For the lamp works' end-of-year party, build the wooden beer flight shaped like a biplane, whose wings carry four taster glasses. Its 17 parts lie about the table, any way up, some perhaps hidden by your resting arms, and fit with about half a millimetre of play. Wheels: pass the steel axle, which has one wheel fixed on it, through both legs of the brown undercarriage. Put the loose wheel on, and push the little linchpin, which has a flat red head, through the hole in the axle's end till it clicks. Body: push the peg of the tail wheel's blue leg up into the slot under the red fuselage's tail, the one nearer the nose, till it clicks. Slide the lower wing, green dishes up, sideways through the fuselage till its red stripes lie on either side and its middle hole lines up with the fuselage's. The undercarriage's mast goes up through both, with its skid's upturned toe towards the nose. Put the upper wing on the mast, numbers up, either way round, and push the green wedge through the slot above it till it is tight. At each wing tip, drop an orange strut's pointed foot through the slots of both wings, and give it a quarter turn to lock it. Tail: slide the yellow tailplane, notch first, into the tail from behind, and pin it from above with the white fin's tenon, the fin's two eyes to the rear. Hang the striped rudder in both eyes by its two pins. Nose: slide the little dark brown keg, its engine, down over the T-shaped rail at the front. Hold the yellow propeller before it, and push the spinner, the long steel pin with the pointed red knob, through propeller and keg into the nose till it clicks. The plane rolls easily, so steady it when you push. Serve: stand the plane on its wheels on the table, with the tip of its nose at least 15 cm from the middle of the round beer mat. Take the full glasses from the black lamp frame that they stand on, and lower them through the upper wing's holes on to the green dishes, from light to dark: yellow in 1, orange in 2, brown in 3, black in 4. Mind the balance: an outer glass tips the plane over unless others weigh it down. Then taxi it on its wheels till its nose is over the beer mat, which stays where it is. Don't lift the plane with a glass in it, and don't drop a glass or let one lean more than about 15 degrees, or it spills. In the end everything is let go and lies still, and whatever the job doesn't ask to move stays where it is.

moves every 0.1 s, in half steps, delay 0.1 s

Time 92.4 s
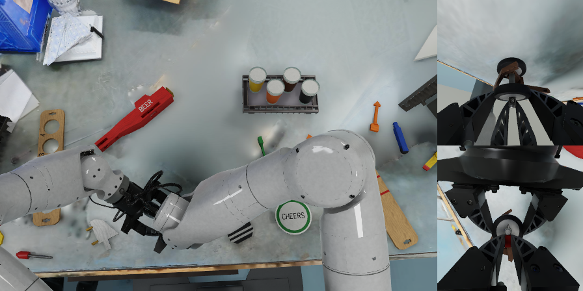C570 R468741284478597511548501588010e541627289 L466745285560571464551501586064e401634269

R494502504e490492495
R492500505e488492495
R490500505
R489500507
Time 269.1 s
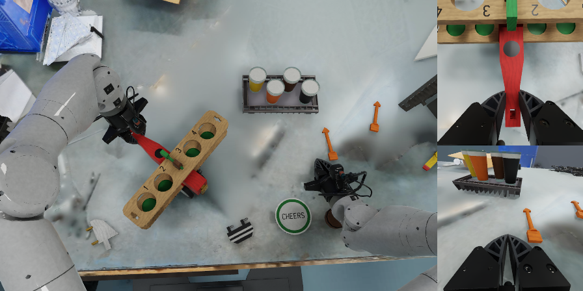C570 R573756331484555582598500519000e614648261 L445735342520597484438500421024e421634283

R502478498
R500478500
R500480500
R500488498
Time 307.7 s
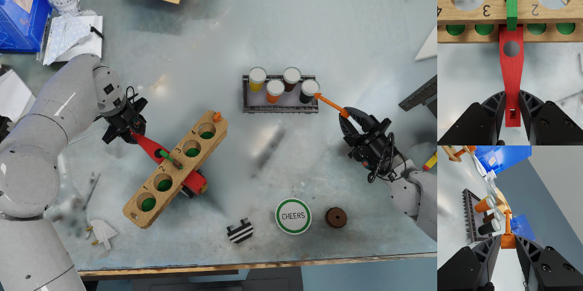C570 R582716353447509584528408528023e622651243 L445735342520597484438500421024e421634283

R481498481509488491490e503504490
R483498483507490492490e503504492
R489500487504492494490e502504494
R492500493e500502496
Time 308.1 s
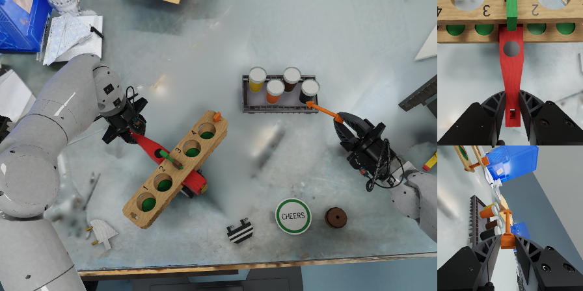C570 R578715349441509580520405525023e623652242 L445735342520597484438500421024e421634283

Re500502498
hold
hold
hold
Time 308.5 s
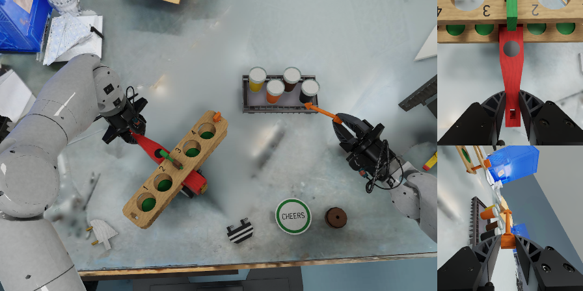C570 R578715349440509580520405525023e622652242 L445735342520597484438500421024e421634283

hold
R496496500502498498490e500500500
R486488505504494494490e497494508
R471474514511488489490e495488518
R452460521517480481490e490482529
R438452524522474475490e485476539
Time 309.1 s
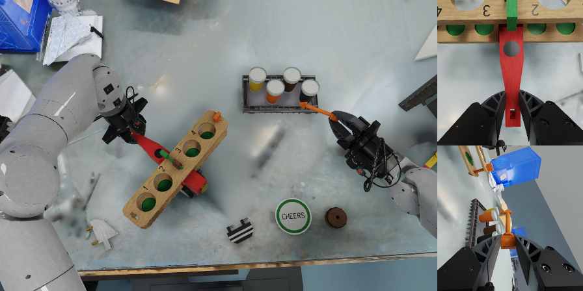C570 R572711351434509575510402520023e621650245 L445735342520597484438500421024e421634283

R422446525526468472490e481470547
R404440521530462468490e474466554
R389438516534458466490e468464558
R373438507539452465490e462462563
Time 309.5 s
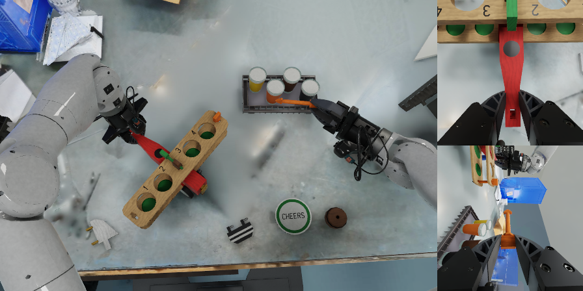C570 R553699355419511557485401497023e616644255 L445735342520597484438500421024e421634283

R360442496541448465490e453460567
R349446484543444465490e445460568
R342454469545438465490e437462568
R341462455547436465490e429464565
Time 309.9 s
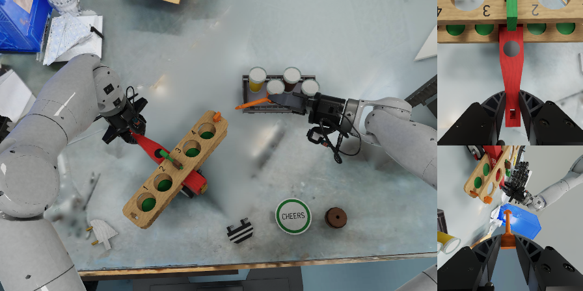C570 R523689351406522525469415458023e606636268 L445735342520597484438500421024e421634283

R342472441548434467490e421464563
R345482427548430471490e414468560
R351494418546430473490e410472554
R362502410546430473490e406476548
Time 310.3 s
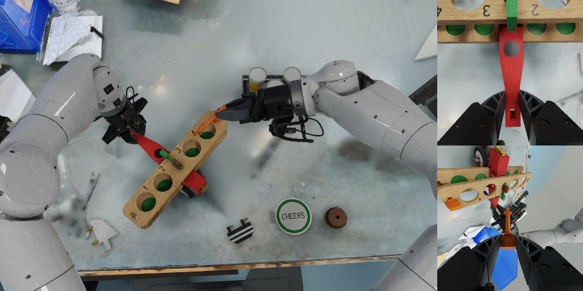C570 R492686336409541489484443419023e589629280 L445735342520597484438500421024e421634283

R372506403546430477490e403480541
R385512402541430481490e401484533
R396518403539432481490e402488527
R408520407537436483490e404492521
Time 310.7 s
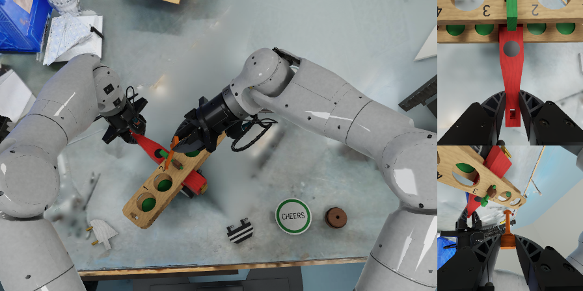C570 R469689317431563464522471407023e570626287 L445735342520597484438500421024e421634283

R418520410535440486490e409494514
R428522417533444490490e415498508
R437520423529450490490e421500505
R447518432525456492490e428502501
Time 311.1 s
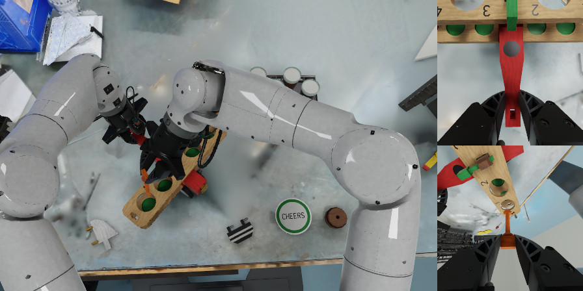C570 R455694300454578458557490418023e553625289 L445735342520597484438500421024e421634283

R454514439521460493490e438502498
R463514449518466495490e448504496
R471510460514474497490e458504495
R480506473510482499490e470502496
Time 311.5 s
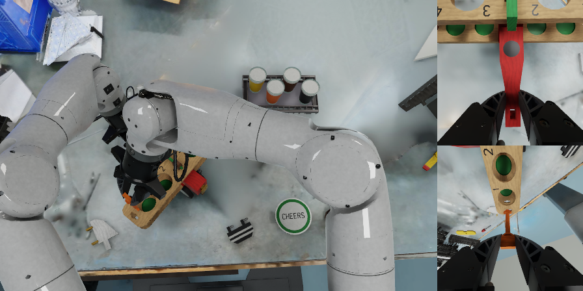C570 R448697289467585459575497434023e543626289 L445735342520597484438500421024e421634283

R487504485506490498490e482502497
R494502494e492502499
hold
hold
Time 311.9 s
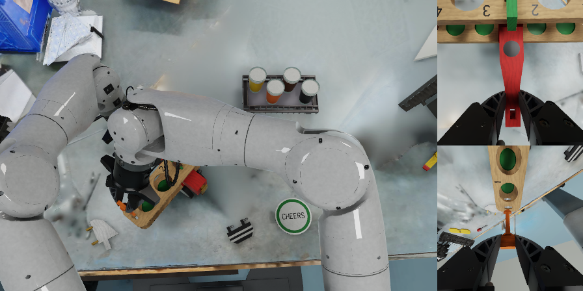C570 R446698287470587460578499437023e540626289 L445735342520597484438500421024e421634283

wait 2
R500502500
R500506498
R500508496
R502508496500500502490
R502508498
R502508498
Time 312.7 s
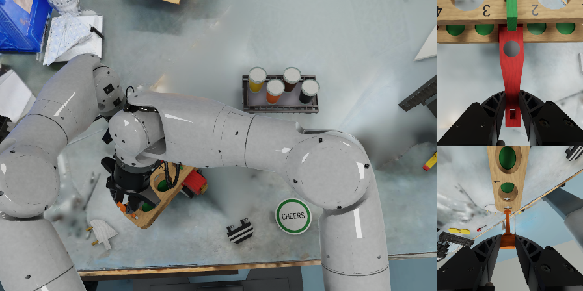C570 R446699287469586460578499437023e540627289 L445735342520597484438500421024e421634283

R502510498
R502510498502498500490
R502506500
R502504500
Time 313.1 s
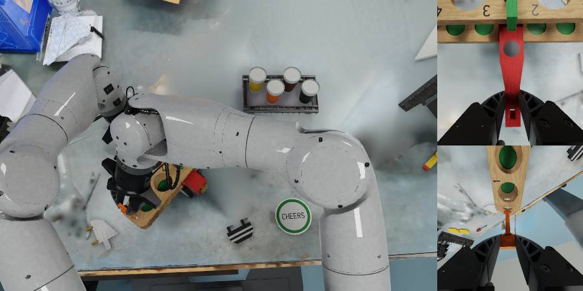C570 R446700286469586460578500438023e541627289 L445735342520597484438500421024e421634283

hold
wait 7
R502502500
hold
hold
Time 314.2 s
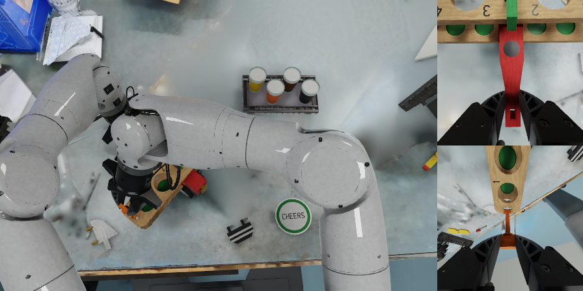C570 R447701286469587461578500438023e541627289 L445735342520597484438500421024e421634283

R500504500
R500506500
R500508500
R500508500
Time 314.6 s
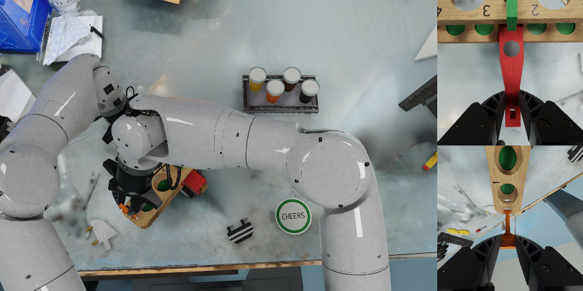C570 R447701287469587461578500438023e541627289 L445735342520597484438500421024e421634283

R500508500
R500506500
R500508500
R500508500
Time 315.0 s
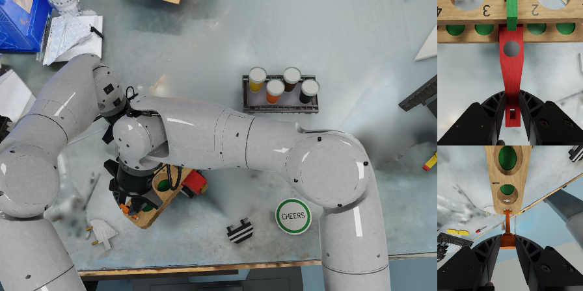C570 R447702287469586460578500438023e541628290 L445735342520597484438500421024e421634283

R500510500
R502510500
R502510500
R502510500
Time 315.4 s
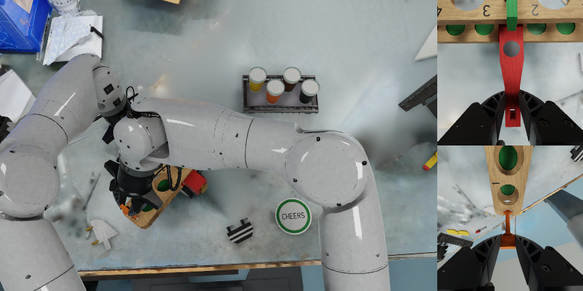C570 R447704287469586461578500438023e541628290 L445735342520597484438500421024e421634283

R502506500
R502504500
hold
hold
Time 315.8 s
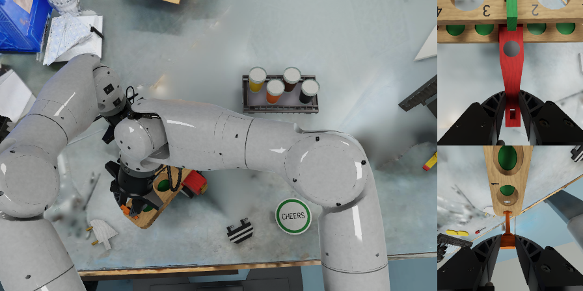C570 R447704286469586461578500438023e540629290 L445735342520597484438500421024e421634283

hold
R500510500
R500518500
R500520500
R500516500
R500514500
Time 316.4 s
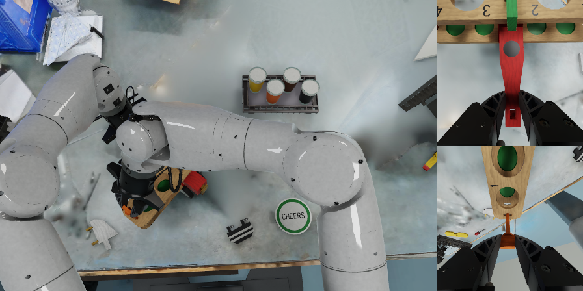C570 R447708287469587461578500438023e540630290 L445735342520597484438500421024e421634283

R500512500
R500512500
R500512500
R500510500
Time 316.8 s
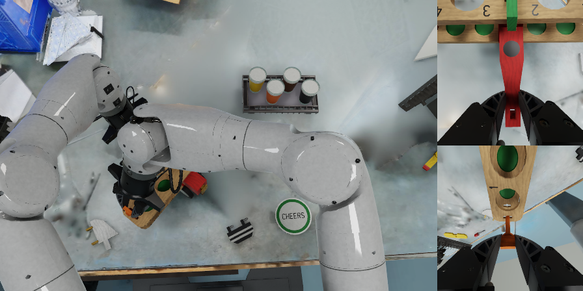C570 R447710287469586461578500438023e540631291 L445735342520597484438500421024e421634283

R500510500
R500508500
R500506500
R500506500
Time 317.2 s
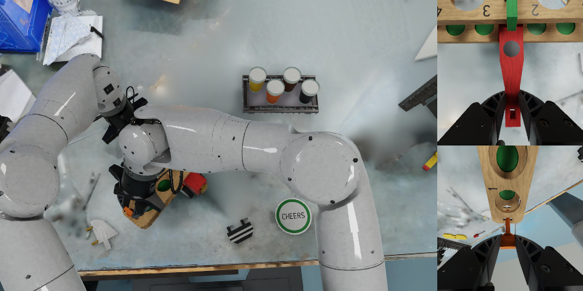C570 R447711287469586461578500438023e540632291 L445735342520597484438500421024e421634283

R500508500
R500510500
R500510500
R500508500
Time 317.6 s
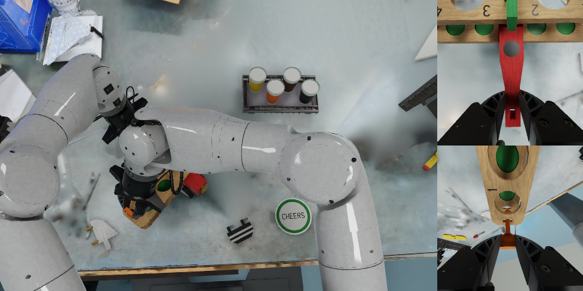C570 R447713287469586461578500438023e539633291 L445735342520597484438500421024e421634283

R500508500
R500508500
R500508500
R500506500
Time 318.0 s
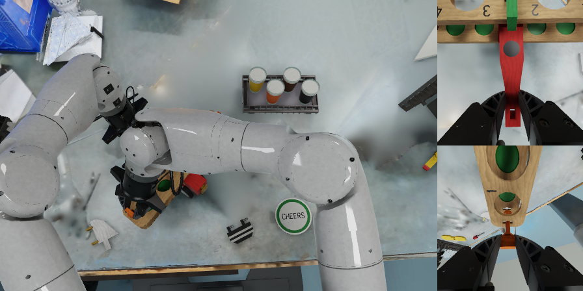C570 R447714287469586461578500438023e539633291 L445735342520597484438500421024e421634283

hold
hold
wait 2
R500504500
R500508500
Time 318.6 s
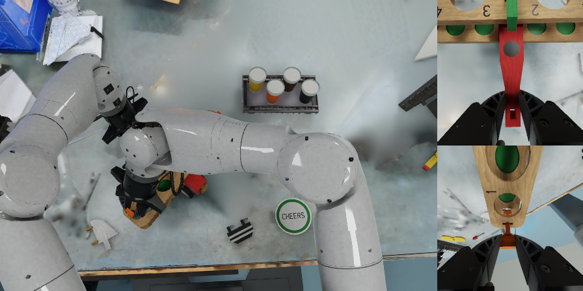C570 R447715287469587461578500438023e539634292 L445735342520597484438500421024e421634283

R500510500
R498510500
R498510500
R500510500
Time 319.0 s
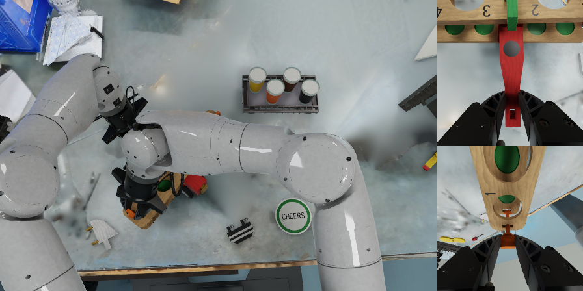C570 R447717286469587461578500438023e539635292 L445735342520597484438500421024e421634283

R500508500
R500506500
R500506500
R500506500
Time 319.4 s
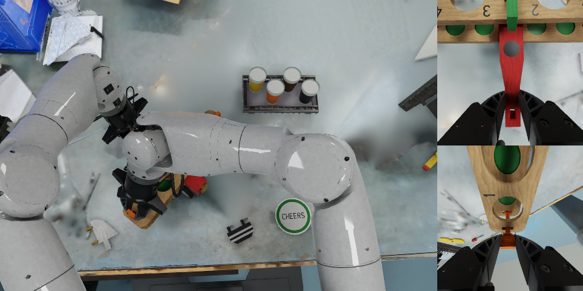C570 R447718286469587461578500438023e539635292 L445735342520597484438500421024e421634283

R500506500
R500508500
R500510500500500502490
R500512498
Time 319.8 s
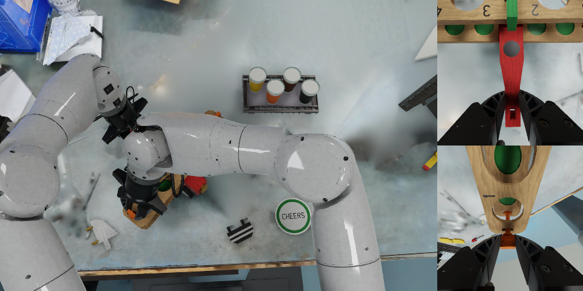C570 R446720287468586461578501438023e539636292 L445735342520597484438500421024e421634283

R502508498
R500506500
R500506500
R500506500
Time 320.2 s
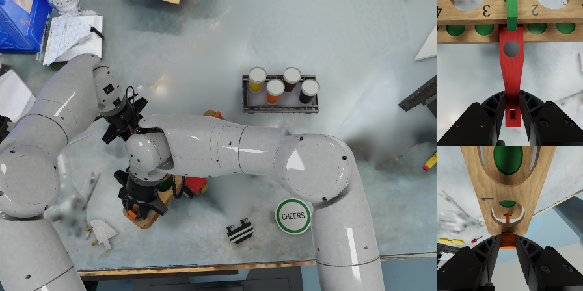C570 R447721286468586461578501438023e539637292 L445735342520597484438500421024e421634283

R500504500
R500504500
hold
hold
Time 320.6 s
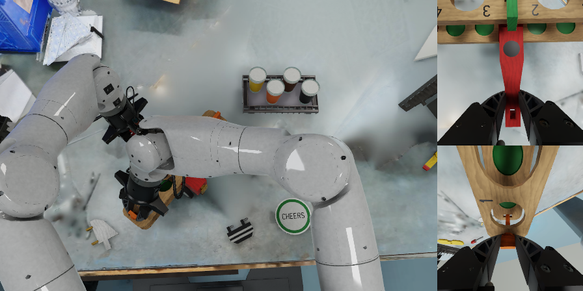C570 R447722286468586461578501438023e540637293 L445735342520597484438500421024e421634283

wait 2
R500500500500516500490
R498500500500534500490
R502498500500538500490
R502498500500536500490
R502498500500538500490
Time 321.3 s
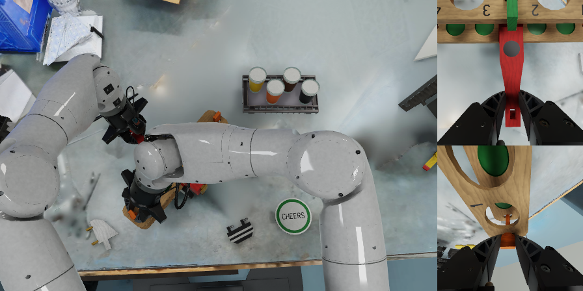C570 R446723287459586470559501420023e545637293 L445735342520597484438500421024e421634283

R502498500500538500490
R504498498500538500490
R504498498500538500490
R504498498500538500490
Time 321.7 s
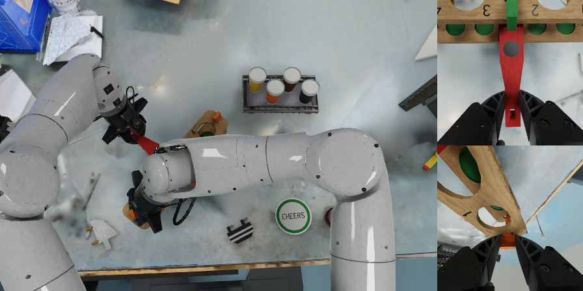C570 R446722287452586484534501406023e552639294 L445735342520597484438500421024e421634283

R502498498500538500490
R502500498498536500490
R502500498498536500490
R502498498500538500490e500500500
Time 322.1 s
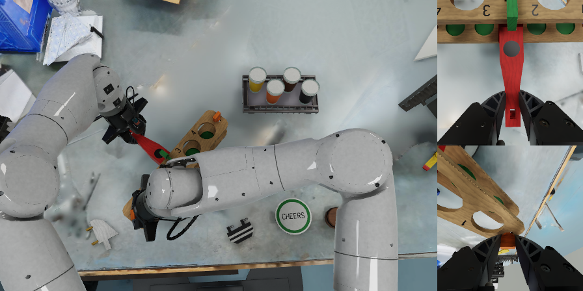C570 R446723287449586498506501400023e555642295 L445735342520597484438500421024e421634283

R504498498500538498490e492492499
R504500498500536498490
R502500498500536500490
R502500498500538500490
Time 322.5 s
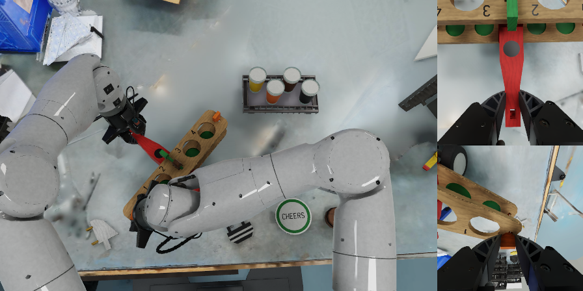C570 R446722288451586512477500403023e553643295 L445735342520597484438500421024e421634283

R502500498500536498490
R502500498500536498490
R502500498500538500490
R502500498500538500490
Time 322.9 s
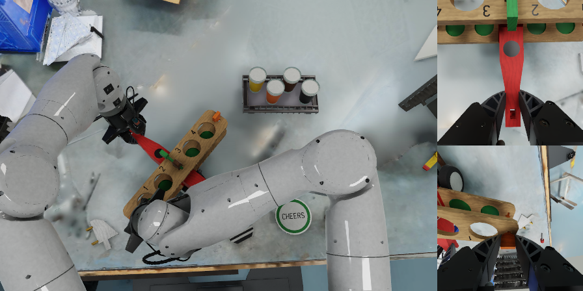C570 R447722288456586526450500413023e548644295 L445735342520597484438500421024e421634283

R502500498500536498490
R500500498500520498490e472494496
Re490492497
hold
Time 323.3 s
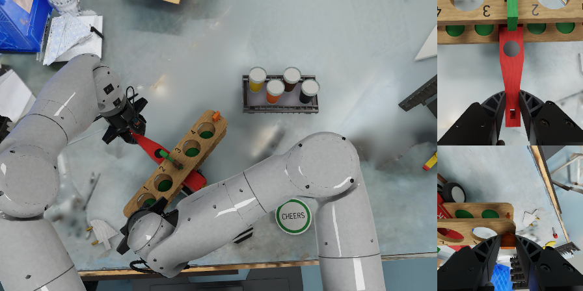C570 R447722288461586533437501422023e543645295 L445735342520597484438500421024e421634283

hold
hold
R500500500500500500514
R500500500500500500513
R500500498500500500510
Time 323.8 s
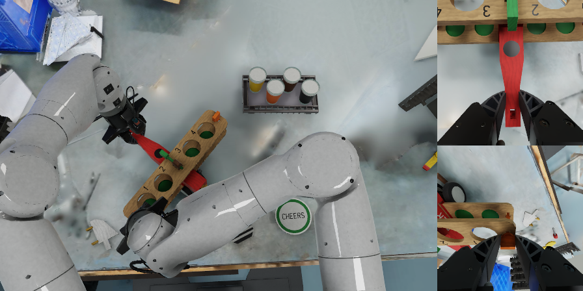C570 R447723288461586533437501422034e543644295 L445735342520597484438500421024e421634283

hold
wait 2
R504488496
R509478493
R506476494
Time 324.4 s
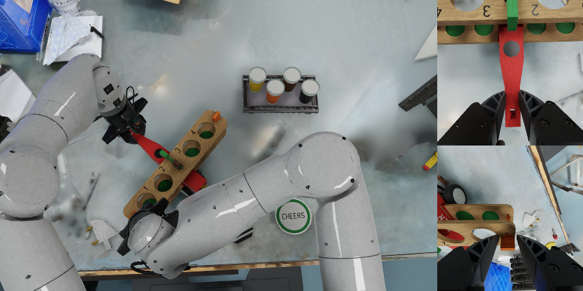C570 R448721287462587532437501422035e543643295 L445735342520597484438500421024e421634283

R506476494
R509474493
R506478494
R507478492500500500525
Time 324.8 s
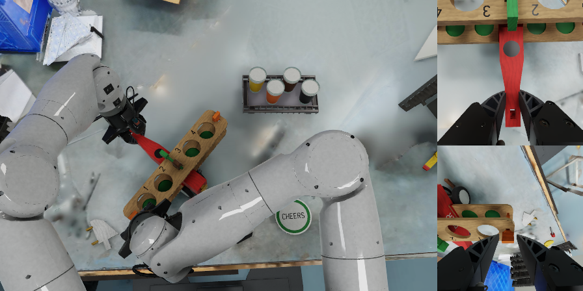C570 R450717286461586532437501422035e545641294 L445735342520597484438500421024e421634283

R509474493500500500525
R502478496500500502514
R500490500
hold
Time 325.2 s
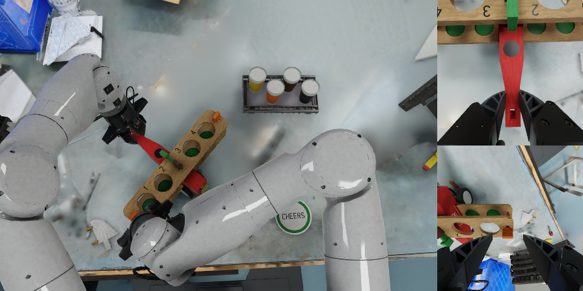C570 R451714285462587532437501423059e546640294 L445735342520597484438500421024e421635283

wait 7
L500500500500500498514
L500500500500500498513
L502500502500500500511
L505492508
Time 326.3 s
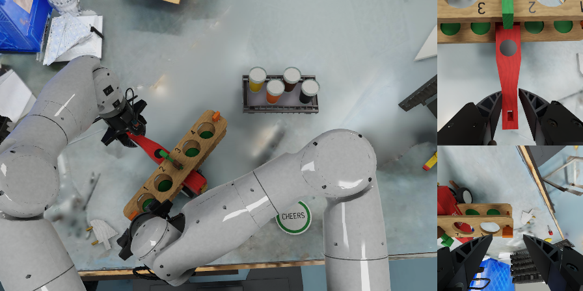C570 R451714285461586532437500423059e547640294 L444736341519597483438498422035e421635283

L507492509
L507492509
L505484510
L503474512
L503466516
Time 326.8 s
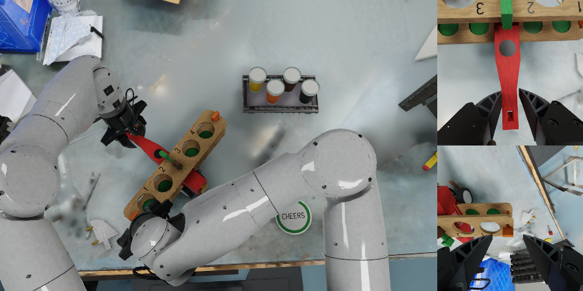C570 R451714285461586532437500423059e547640294 L444735340518597482438497422035e421634283

L503466518504498496500
L505466518506498496500
L505466516504500496500
L503462516504500496525
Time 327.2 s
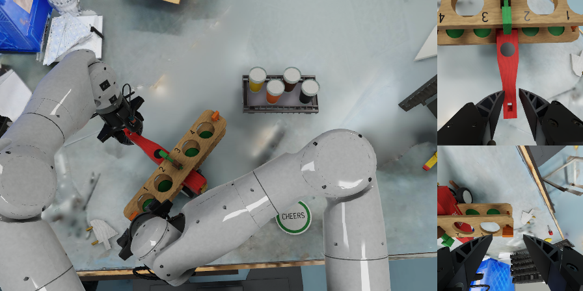C570 R451714285461586532437500423059e547640294 L443731341518597482438497422035e421633282

L503460518504498496525
L507470517504498496514
L509482515506500496500
L509488511504500496500
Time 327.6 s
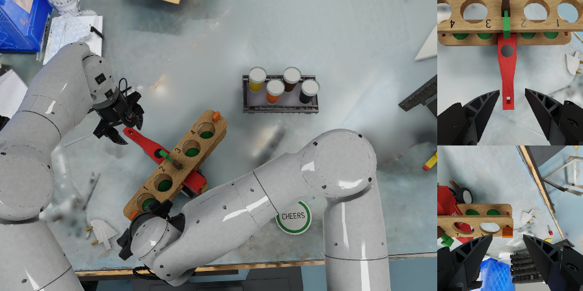C570 R451714285461586532437500423059e547640294 L442727342518597482438497422059e421632282

L507488511
L507488513
L509490511
L509490511
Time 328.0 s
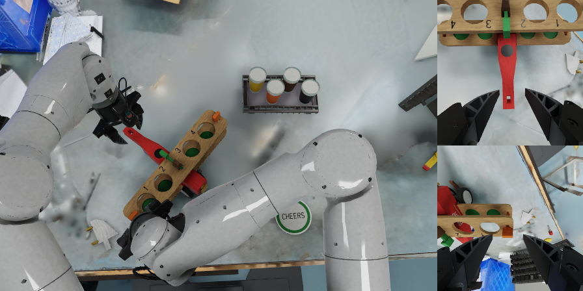C570 R451714285461586532437500423059e547640294 L442727342518597482438497422059e420631282

L509490511
L509492511
L509492511
L511490511
L509490511
L509490511504500496500
L509490511
L507488511504496494500e496494496
L503482514507486492500e491486489
L493474520509472489500e481476481
L480468525513460485500e474468472
